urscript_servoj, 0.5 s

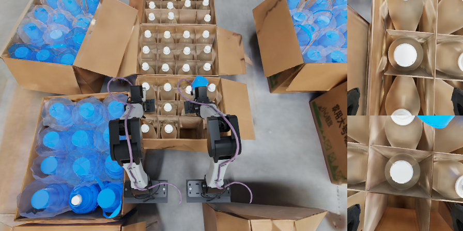R joints 5 119 65 -12 -1 -1, 439 -113 454, 42 4 -91, 10 -100 0, 90. L joints 5 116 65 -14 1 1, 437 186 467, 42 2 -91, 6 -100 0, 90. Camera 57 27 1388, 33 -1 -94, -1 -100 1
servoj([0.0822, 2.0686, 1.1320, -0.2034, -0.0111, -0.0177]) # right
rq_move(0) # right
servoj([0.0885, 2.0312, 1.1392, -0.2493, 0.0157, 0.0192]) # left
rq_move(0) # left

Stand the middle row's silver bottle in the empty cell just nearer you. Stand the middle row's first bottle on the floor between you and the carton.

servoj([0.0963, 2.1482, 1.1804, -0.1531, -0.0043, -0.0030]) # right
servoj([0.0801, 2.1036, 1.1774, -0.1934, 0.0079, 0.0047]) # left
